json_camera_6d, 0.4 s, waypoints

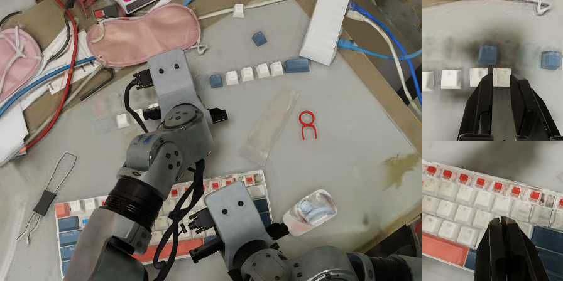R 10 99 673, -36 -35 86, 89 -40 21, 0. L -38 -58 748, -5 -33 94, 96 -28 -5, 15. Camera 715, 0 -29 -96
{"right": {"position": [0.010, 0.099, 0.673], "rotation": [-0.270, -0.846, -0.461, 0.892, -0.399, 0.211], "gripper": 0.000}, "left": {"position": [-0.038, -0.058, 0.748], "rotation": [-0.280, -0.901, -0.332, 0.959, -0.279, -0.052], "gripper": 0.015}}

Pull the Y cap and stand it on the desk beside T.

{"right": {"position": [0.012, 0.102, 0.676], "rotation": [-0.289, -0.849, -0.442, 0.891, -0.408, 0.201], "gripper": 0.000}, "left": {"position": [-0.036, -0.059, 0.747], "rotation": [-0.275, -0.901, -0.335, 0.960, -0.274, -0.051], "gripper": 0.030}}
